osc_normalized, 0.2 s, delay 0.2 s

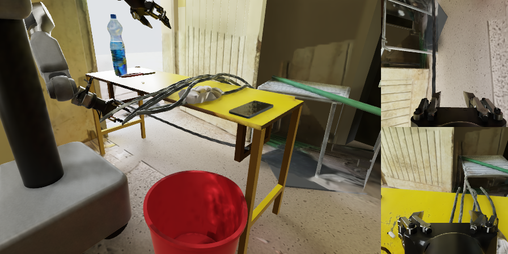R 420 -196 247, 82 14 -55, 15 -99 -2, 88. L 364 -15 -133, 79 -21 -57, -58 2 -81, 43. Camera -146 -869 239, 67 62 -40, 68 -73 1

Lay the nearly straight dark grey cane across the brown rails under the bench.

done
